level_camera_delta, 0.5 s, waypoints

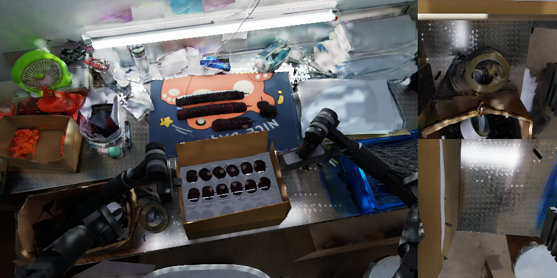R 318 1065 437, 5 100 4, 96 -6 28, 80. L -165 1062 343, 2 99 -14, 15 -14 -98, 73. Camera 1314, -1 88 47, 100 2 0

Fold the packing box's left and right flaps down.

R503493482497515506500 L500500500500500500499
